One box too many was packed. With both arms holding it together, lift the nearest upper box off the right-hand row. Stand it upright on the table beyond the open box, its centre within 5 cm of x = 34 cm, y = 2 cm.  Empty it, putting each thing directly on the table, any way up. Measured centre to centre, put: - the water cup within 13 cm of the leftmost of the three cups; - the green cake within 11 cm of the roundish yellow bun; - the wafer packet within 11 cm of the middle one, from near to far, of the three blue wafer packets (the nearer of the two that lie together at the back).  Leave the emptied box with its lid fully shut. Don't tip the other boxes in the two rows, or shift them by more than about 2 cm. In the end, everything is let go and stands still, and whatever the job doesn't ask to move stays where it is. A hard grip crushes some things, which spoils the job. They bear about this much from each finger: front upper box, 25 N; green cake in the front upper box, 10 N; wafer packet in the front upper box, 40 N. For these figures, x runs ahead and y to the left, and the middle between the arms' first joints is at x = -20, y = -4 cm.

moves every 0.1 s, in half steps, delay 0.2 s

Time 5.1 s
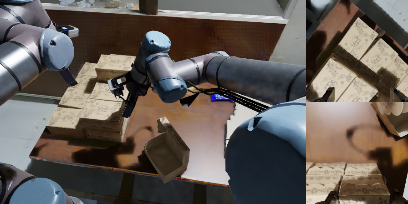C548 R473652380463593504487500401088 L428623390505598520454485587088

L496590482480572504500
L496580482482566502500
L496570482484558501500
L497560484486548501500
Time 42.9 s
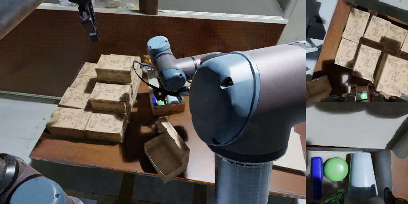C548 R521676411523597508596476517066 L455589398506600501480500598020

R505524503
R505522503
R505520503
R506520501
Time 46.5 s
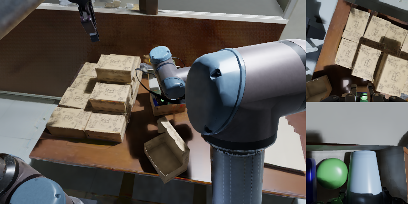C548 R524685411523597507595476517059 L455589398506600501480500598020

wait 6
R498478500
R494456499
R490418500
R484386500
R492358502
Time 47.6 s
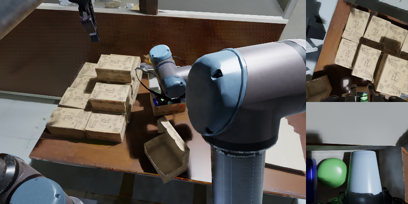C548 R524683411523597507595476518059 L455589398506600501480500598020

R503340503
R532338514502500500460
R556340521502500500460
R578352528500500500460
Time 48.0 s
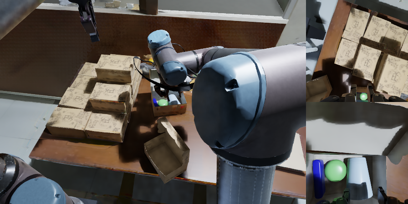C548 R523668412523597507595476518045 L455589398506600501480500598020

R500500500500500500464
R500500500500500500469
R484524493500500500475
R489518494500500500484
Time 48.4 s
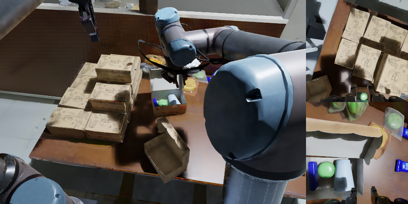C548 R528653414523597508595476517021 L455589398506600501480500598020

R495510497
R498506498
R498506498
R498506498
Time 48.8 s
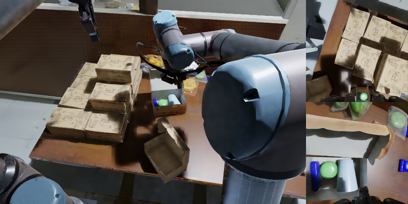C548 R527655413523597508596476517000 L455589398506600501480500598020

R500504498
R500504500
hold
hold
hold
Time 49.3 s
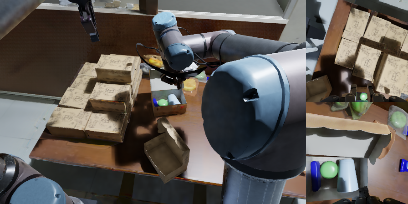C548 R526656413523597508596476517000 L455589398506600501480500598020

hold
hold
R495508497498500500540
R490520494498502500540
R486530491498502500540
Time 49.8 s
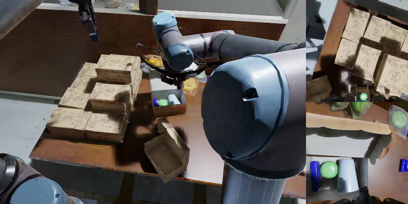C548 R526656413523597508596476517000 L455589398506600501480500598020

R483530489498502500540
R481534490498502500540
R481536488496502501540
R481540488496502501528
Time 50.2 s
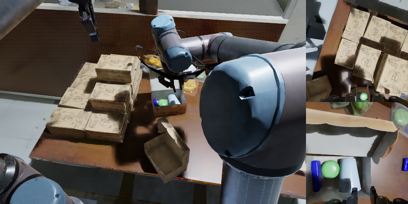C548 R525659413523597507596476517031 L455589398506600501480500598020

R479542486496502501525
R479544486496502501521
R479544486497502503510
R481538488
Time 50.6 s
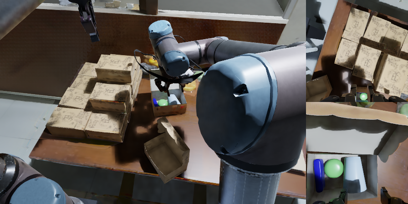C548 R523663411523597505596476516060 L455589398506600501480500598020

R488540490
R492542493
R497544495
R499548496
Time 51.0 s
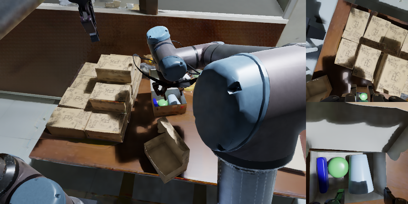C548 R521668410522597504596477516066 L455589398506600501480500598020

R501548496
R501548496
R502536498
R504534499
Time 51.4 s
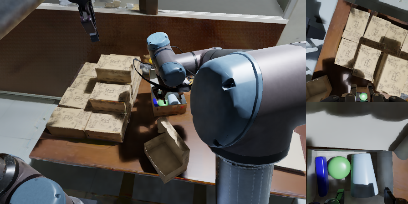C548 R521673410522597504596478516066 L455589398506600501480500598020

R504532499
R506532501
R506530501
R506526501
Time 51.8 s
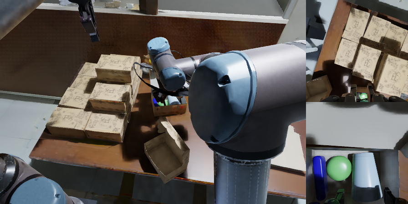C548 R521678409522597504596478516066 L455589398506600501480500598020

R506524501
R504522499
R504520499
R504520499
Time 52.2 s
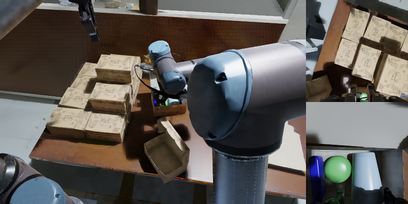C548 R522681409522597504596478516066 L455589398506600501480500598020

R504520499
R502520498
R501520496
R501520496
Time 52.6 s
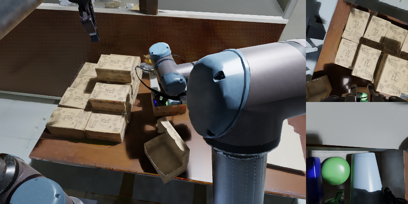C548 R523683410522597504596477516067 L455589398506600501480500598020

R499520496
R499518494
R502512500
R502510500
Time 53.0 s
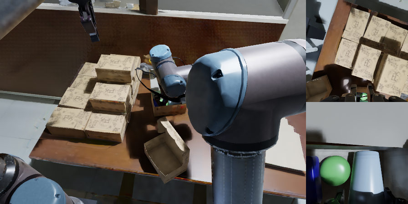C548 R523685410522597504596478516066 L455589398506600501480500598020

R502510500
R502508500
R502508500
R502508500
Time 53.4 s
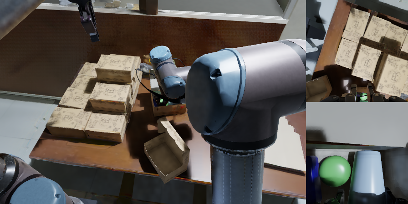C548 R523686410522597504596478516066 L455589398506600501480500598020

R502508500
R502508500
R502508500
R502508500
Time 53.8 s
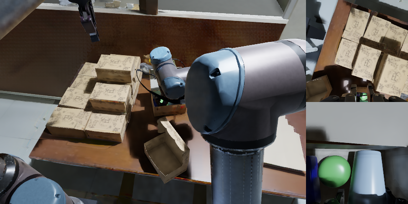C548 R523687410522597504596478516066 L455589398506600501480500598020

R502508500
R502508500
R502506500
hold
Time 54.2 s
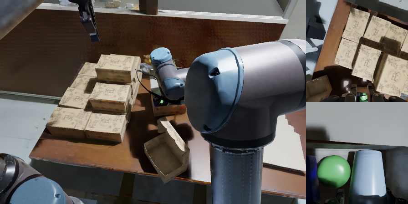C548 R523688410522597504596478516066 L455589398506600501480500598020

hold
hold
R500502500498502500460
R500502500498502500460
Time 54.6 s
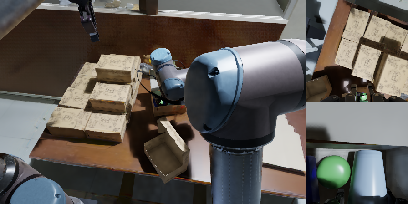C548 R523688410522597504596478516066 L455589398506600501480500598020

R500500500498502500460
hold
R500500498500500500460
R500500498500500500460
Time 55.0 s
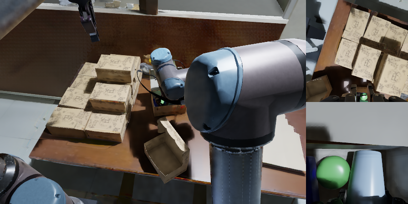C548 R523688410522598503596478516060 L455589398506600501480500598020

R500500498500500500460
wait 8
R498482498
R496466499
R491432498
R484400503
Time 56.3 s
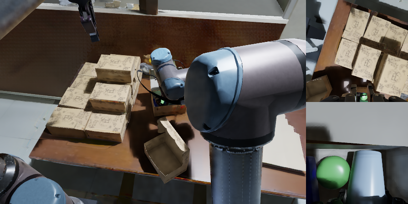C548 R524688410522598503596478516060 L455589398506600501480500598020

R487364505
R491338506
R519328514
R546324523
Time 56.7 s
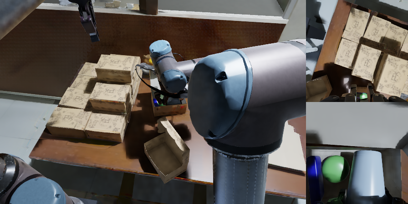C548 R523678410522597503596478516060 L455589398506600501480500598020

R545366521
R562374523
R572378527
R569390526
